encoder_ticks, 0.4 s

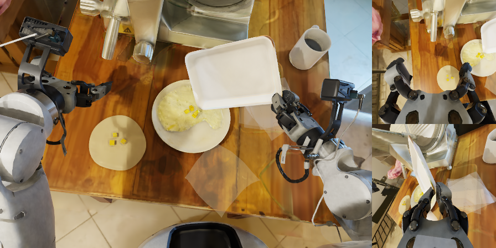R joints -95 -66 60 -123 -51 28 15, 420 -76 163, 90 32 -28, 16 -87 -47, 4. L joints 89 -75 -111 -118 58 -25 -65, 451 346 184, 77 -20 -60, -27 -96 -2, 120. Camera 151 197 698, 36 -12 -93, -4 -99 11
966,1295,2731,643,1471,2369,2222,4,3058,1196,782,700,2708,1766,1305,120

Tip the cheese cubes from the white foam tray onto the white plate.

954,1312,2621,626,1288,2414,2153,0,3058,1196,782,700,2708,1766,1305,120
